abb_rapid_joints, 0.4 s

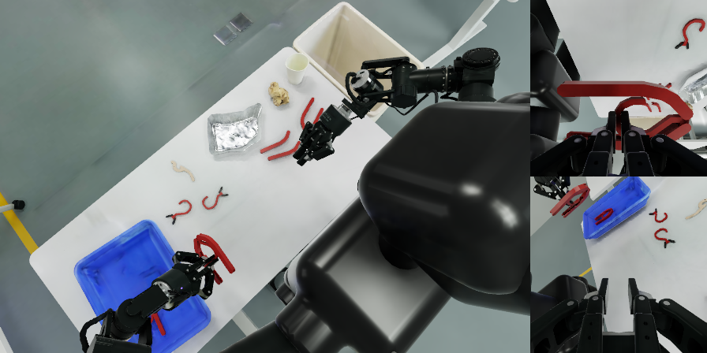R joints 36 -50 27 96 70 -23 -41, 261 -98 253, 0 86 -51, 80 -31 -52, 26. L joints -100 73 53 -104 128 24 -41, 212 258 266, 0 -65 -76, 100 -2 2, 8. Camera 112 169 1121, 19 -18 -96, -67 -74 0
T_ROB_R: MoveAbsJ [35.8,-49.7,26.9,96.0,69.8,-23.1,-40.7], vmax, fine, tool0;
T_ROB_R: g_MoveTo 25.7;
T_ROB_L: MoveAbsJ [-99.8,73.1,52.8,-103.5,128.3,23.6,-41.4], vmax, fine, tool0;
T_ROB_L: g_MoveTo 7.7;

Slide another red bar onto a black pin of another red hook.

T_ROB_R: MoveAbsJ [46.6,-47.9,17.8,90.6,58.9,-21.2,-42.9], vmax, fine, tool0;
T_ROB_R: g_MoveTo 25.5;
T_ROB_L: MoveAbsJ [-96.6,69.4,54.6,-97.6,133.0,25.0,-38.1], vmax, fine, tool0;
T_ROB_L: g_MoveTo 0.0;
